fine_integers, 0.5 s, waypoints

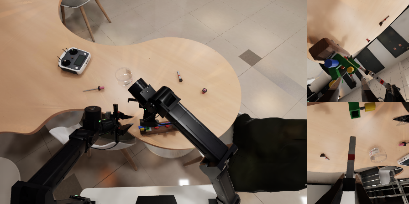R 408 17 227, 53 6 -85, 9 99 13, 16. L 352 102 141, 37 -79 -48, 76 -4 65, 30. Camera 48 6 877, 48 -1 -88, -3 -100 -1
40770,1679,22671,1584,25800,1338,1550,35161,10209,14065,17335,11472,-1803,3028

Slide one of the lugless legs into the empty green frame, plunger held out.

38597,3386,21413,-1295,25706,545,36,34679,9726,14037,15986,12694,-3483,3140
